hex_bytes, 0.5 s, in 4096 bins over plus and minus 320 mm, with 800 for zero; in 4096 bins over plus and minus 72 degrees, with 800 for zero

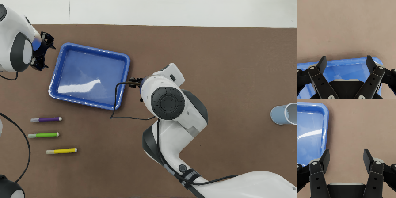R 7 706 173, -12 92 36, 98 16 -8, 62. L -414 809 304, -5 100 3, 29 -1 96, 86. Camera 865, 2 99 15, 100 -2 0

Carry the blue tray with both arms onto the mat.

77A6B19CC81B87881D5A27947C97E874F745C4B368
